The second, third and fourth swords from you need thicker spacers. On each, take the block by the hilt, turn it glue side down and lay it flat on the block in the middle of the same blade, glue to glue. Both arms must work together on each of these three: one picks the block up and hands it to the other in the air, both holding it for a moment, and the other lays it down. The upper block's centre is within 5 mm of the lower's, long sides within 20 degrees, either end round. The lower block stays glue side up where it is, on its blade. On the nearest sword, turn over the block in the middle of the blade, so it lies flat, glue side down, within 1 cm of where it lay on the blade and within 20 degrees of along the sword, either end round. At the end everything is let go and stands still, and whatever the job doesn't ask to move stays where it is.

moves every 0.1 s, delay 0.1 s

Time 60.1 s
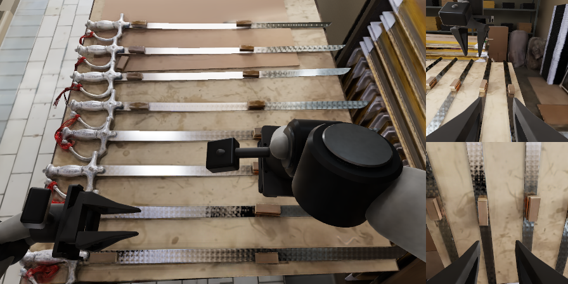C564 R525607288498600502504498600034e574527222 L473602269600498502502499400031e402561193

R500499496
R500500496
R500500496
R499500496
R499500497
R500500498
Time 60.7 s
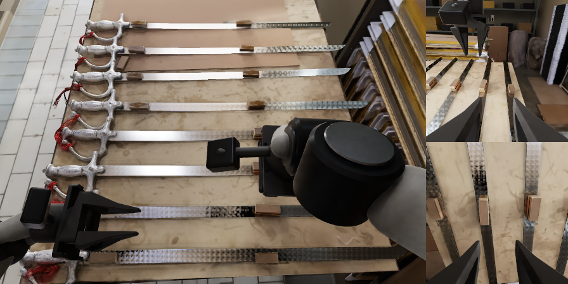C564 R525607287498600501505499600034e574527222 L473602269600498502502499400031e402561193

hold
hold
hold
hold
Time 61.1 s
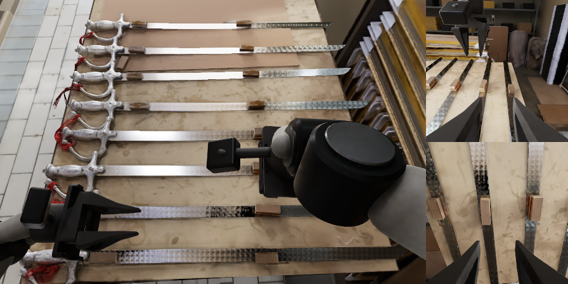C564 R525607287498600500505500600034e574527222 L473602269600498502502499400031e402561193

hold
hold
hold
hold
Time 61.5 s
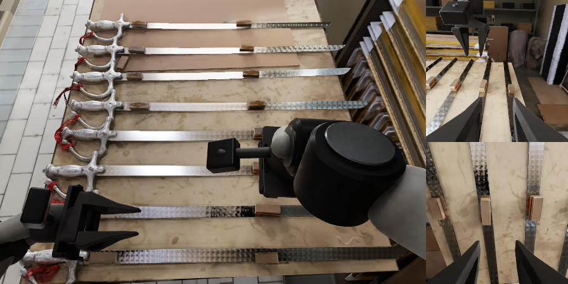C564 R525607287498600500505500600034e574527222 L473602269600498502502499400031e402561193

hold
hold
hold
hold
